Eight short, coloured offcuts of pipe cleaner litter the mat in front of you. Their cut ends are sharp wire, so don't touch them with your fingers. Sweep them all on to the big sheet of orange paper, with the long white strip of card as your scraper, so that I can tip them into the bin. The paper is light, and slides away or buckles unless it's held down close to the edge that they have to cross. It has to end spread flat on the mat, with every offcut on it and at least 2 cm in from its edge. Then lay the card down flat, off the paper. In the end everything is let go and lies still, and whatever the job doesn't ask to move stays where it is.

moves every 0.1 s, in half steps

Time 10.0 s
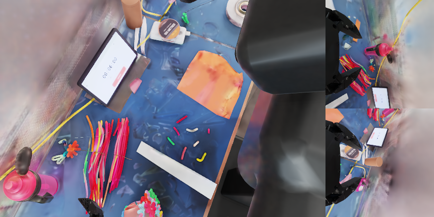C573 R510693417420559503503499600103e604649340 L434696236438562549563501578104e558645198

R500504470497502497500 L512492504502500495494
R503506440492504492500 L525484507504502488494
R502510421492504490500e542484465 L530476509503502486495e498484464
R502506452496502495500e546480492 L517484504501500493500e496482458
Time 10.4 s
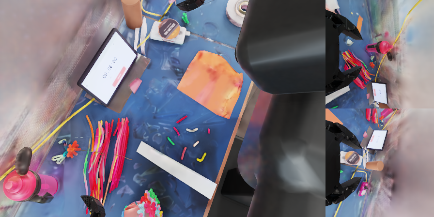C573 R510693407422562503506503600103e608648335 L438693238443564551563494578098e558644195

R506510446495498493492 L520486501500502494495
R506510437494502492492 L529486503501502487495
R502508421492504492493e537482474 L531476507501502487500
R503506449496502495500e538478497 L515482505501502493500e495490476
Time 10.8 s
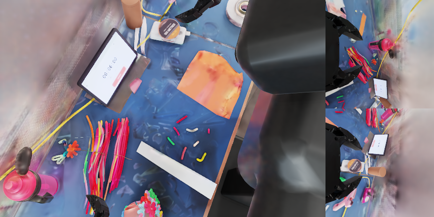C573 R510695396425566503509506599095e614645331 L444690239449568552563488577094e558642191

R506508448494500492495 L515482505502502495494e492488475
R506510435492502490500 L526486500500502489495
R501508419492502492500e530480483 L530480505501502487500
R503506449496502495500e532478504 L515484505501500493500
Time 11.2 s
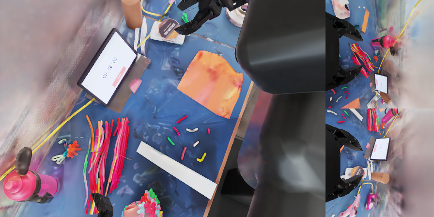C573 R511696384428570501511510599091e619642328 L449687240455571554563482576089e556641188

R506508448495500493495 L513480505502500495494
R504508438492502492500 L525482507504500488494e486498488
R499508420491504493500 L525476509504502488495e481498486
R501506450496502495500e519486505 L510484498
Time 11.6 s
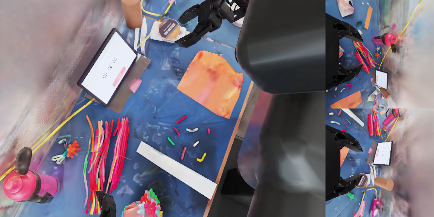C573 R511698373432573500514514598087e621640325 L453684241461573555562476575084e554641187

R500506448493502494500e521484515 L512484504501500493495
R506512441494502490500 L526484506504500488495
R499510420492502492500 L525478509504502490500
R498506449494502496500 L512486504501502493500e486498488
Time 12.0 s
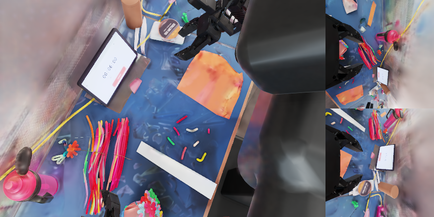C573 R512700362436577498517516597087e623638325 L459682243467575557560469574080e551642187

R499506446493502494494e507494501 L512488504501500493494e483498490
R498510438492504492494e505496502 L521488498502500488495
R498512423492500492495 L527486502504500488500
R499508451494500496500 L508492494500500494500
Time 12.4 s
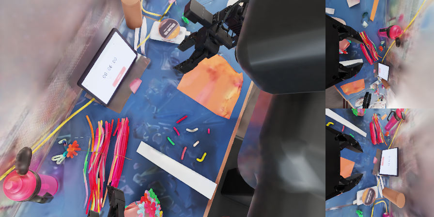C573 R512702350440580496520520596082e623638323 L463679245474576560558463572075e548640183

R496508450494502496500 L512496486499500492494
R496514439494504492500 L525494498502500488494
R493514421490504491500e490506487 L527496493501500487495
R493506451494502496500e499502507 L516500491501500491500e491470463
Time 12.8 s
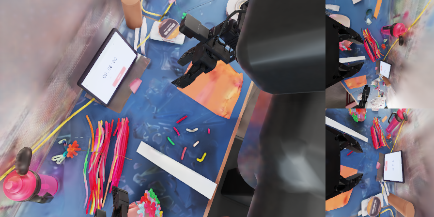C573 R511704339444582494524523594082e621639319 L468677245479576562556458571070e545637177

R497510456496500495500 L517502493500500489494e492476471
R495518441493504494500 L531502496500500485495
R489520422491504493500 L529498497501500487500
R495512450493502494500e490506498 L512498497501500493500e497472471
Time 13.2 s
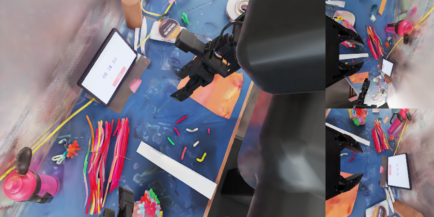C573 R510707327447585492527526593082e619640315 L472677246486577563552452570066e544633173

R493510451493502494495e491508504 L516502496501500491494e498458460
R495520450495504493495 L535506496501502487494
R490522424491504493500 L537506495500502485495
R493514451493502494500 L523504497500502489500e497458467
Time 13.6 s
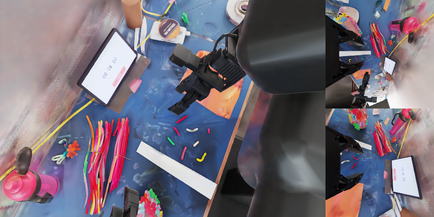C573 R509711317451587490531528591077e617641313 L477676246492576564549447569061e544627168

R491514452493502494500e487508499 L520506496501502491494e495448461
R490520444493504494500e486512508 L536510494501502487495
R490526428492502492500 L540508497502502484500
R494516455495500493500 L523504497500500489500e491458473
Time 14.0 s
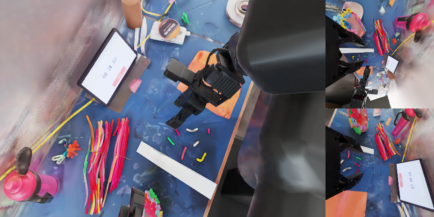C573 R508715308455589488534530589077e614643312 L482677246498575566546442568056e544621163

R489512453493502494500 L523506497500502489494e489450468
R490520444493504494500e483512511 L537508495500504485494
R487526427491504493500 L537508495502502484500
R494518455495500493500 L523508497501500491500
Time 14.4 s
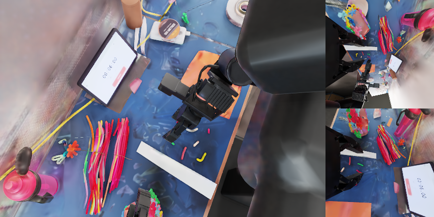C573 R507718297459590485538532587077e611645313 L487677246505574567542438567051e542614159

R491514452493502494500e482512508 L523506499502502490494e493466483
R489520442493504494500e477514512 L530504499504502488495e490460480
R492526434494502492500 L536508494500502485500
R494516455496500495500 L524506496500500489500
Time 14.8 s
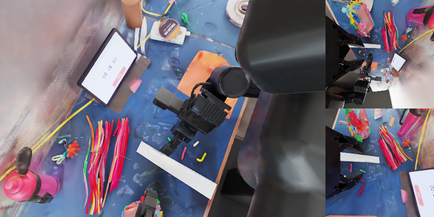C573 R505723286463591482542534584077e606647314 L492678246511572568537433565047e541609156

R490510461494502496500e481510512 L516506498501500491494
R492512464496502495500e482512514 L517504499501500493494
R493514468498500496500 L516504498501502493495e492480492
R495510472497500497500 L516502498501502493500e492478490
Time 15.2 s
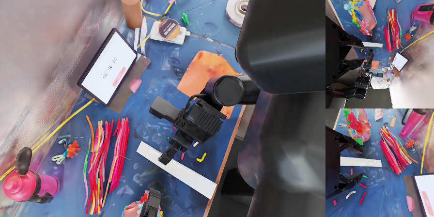C573 R504725279466592480544535583077e603649315 L495678246515571569534431564042e540607155

R496508476e488508518 L516504496
R497506482497502499500e487510527 L510502498500500496500
R499506487 L506500500
R499504487499500498500 L506502500
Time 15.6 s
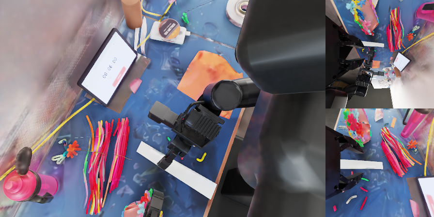C573 R503726276466592479545535582077e601650318 L497679246517570569533430563041e540606155

R497504488e486508523 L506502500501500497500
R496504486e483510531 L509502501e493488494
R499506492499498498500 L508502499500500496500e491486495
R500502494 L507502497
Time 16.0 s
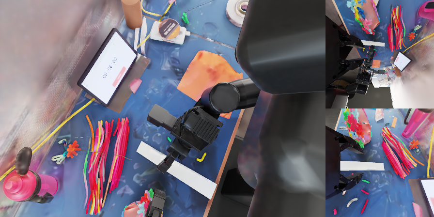C573 R503727273468592478545536582077e599651321 L498679246518569570531429563041e539605154

Re495502509
hold
hold
hold
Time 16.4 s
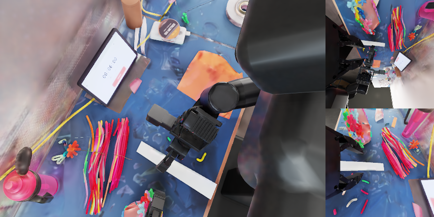C573 R502727273468592478546536581077e598651322 L498679246518569570531429563041e539604154

hold
R500516500512502493500
R499530498525504487500
R495528489526504485500
R495528489526502485500e430516508
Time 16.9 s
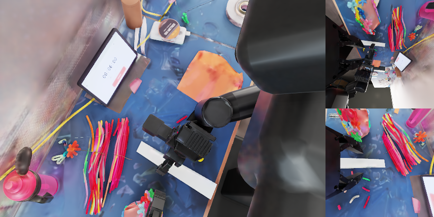C573 R504732274476597492550520584077e593652316 L498679246518570569531429563041e539604154

R491528493525500487500
R490524498524498490500
R492518497518500492500
R491508499509500496500
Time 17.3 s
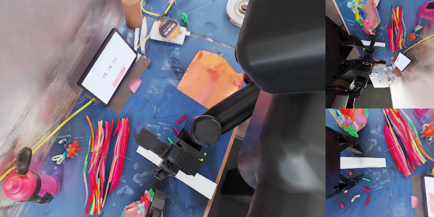C573 R503737273485598508552501585077e579654320 L498679246519570569531429563041e539604154

R494508500
R497510499e481502517
R499512498e482502518
R498512505
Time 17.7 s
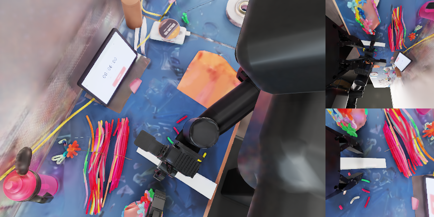C573 R502739273485598509553500585077e575655323 L498679246519570569531429563041e539604154

R499514503
R500510500
R498504501501500502495
R497500499501500502495e489500511
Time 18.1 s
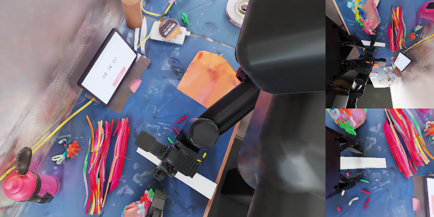C573 R503741273485598509553501585075e575655323 L498679246519570569531429563041e539604154

R500500500500500500490e489500511
R498500505502498499490
R499500503500500500490
R498500501500500500490
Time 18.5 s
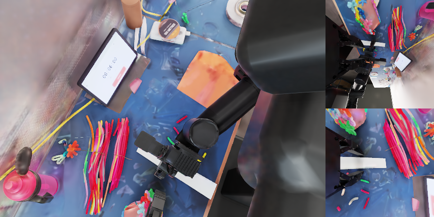C573 R502741273485598509552500585064e573655324 L498679246519570569531429563041e539604154

R500500500500500500490
R500502500500500500490
R502502499500500500490
R502504499500500500490
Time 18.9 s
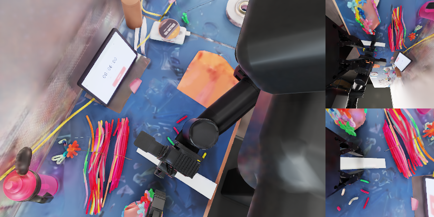C573 R502740273484598510552500585056e573655324 L498679246519570569531429563041e539604154

R503504501500500500490
R506504498499500498490
R509502496499500498490
R508502499499500498490
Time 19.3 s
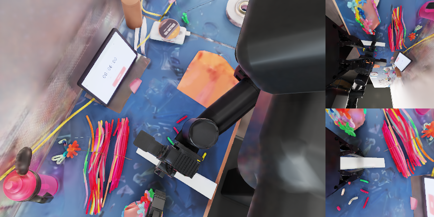C573 R501740273484598510552500585047e574655324 L498679246519570569531429563041e539604154

R508504499499500498490
R506504500499500498495
R506504500499500498495
R506504500499500498495
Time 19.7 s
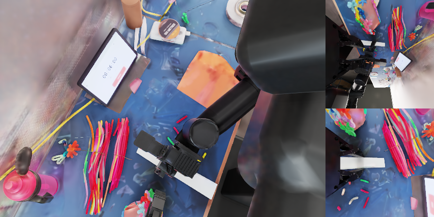C573 R502740273484598510553500585047e575655325 L498679246519570569531429563041e539604154

R506504500499500498505
R506504500
R506504500
R506504500
R506504500
R506504500
R506504500
R506504500
R506504500
R506504500
R506504500
R506504500
R504480500489496505500
R504456500477494512500
R499450513473496518500 L505514513
R499458520470496517500 L513530525
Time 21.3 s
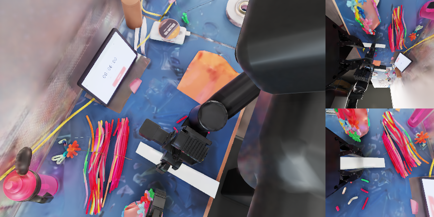C573 R502732273475597492549519585047e581654335 L499681247518570569531429563041e539605154

R502464525468496517500 L516534533
R500464526468498517500 L516534534
R503466527470498517500 L515534535
R500466526470496517500 L515534535
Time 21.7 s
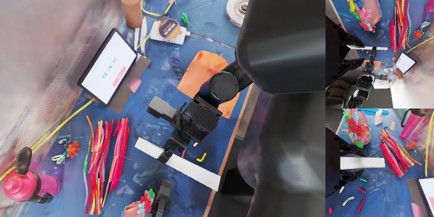C573 R502725277464588469542545579047e590651349 L502689253519570569531429563041e537609156

R502470525471496514500 L511532532
R501476523477498512500 L509526527
R501480519482498509500 L507520521
R502488510492500506500 L501510513
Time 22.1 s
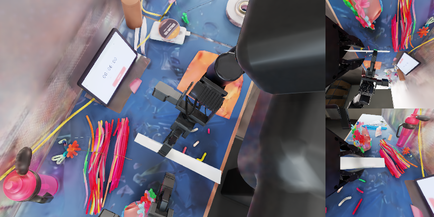C573 R502720281458579456537560571047e595646359 L505694257519570569531429563041e536612157

R501490508493500505500 L501508513
R502488504489498505500 L500512511
R500490511489498505500 L503512512
R498490510491500504500 L500508511
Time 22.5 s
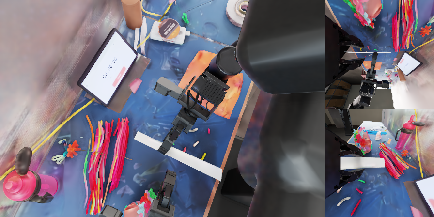C573 R502718282456574450534565568047e597644362 L506696259519570569531429563041e536614158

R499492509493500503500 L500508511
R500492506493500503500 L499508509
R500492506493500505500 L499508509
R502494504494500502500 L497506508
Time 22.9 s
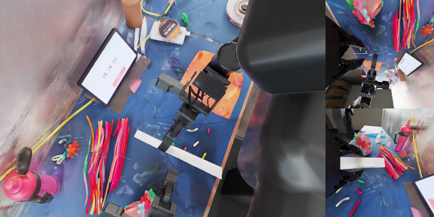C573 R502716283454570446531570564047e598643364 L506698261519570569531429563041e536616159

L497502503
L496500502
L496498502
L496498502
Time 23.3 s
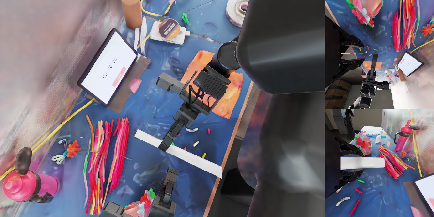C573 R502716283454570446532570564047e598642365 L506698261519570569531429563041e536616159

L496498502
L496498502
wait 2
L508520520501500502495
L519540540501500502495
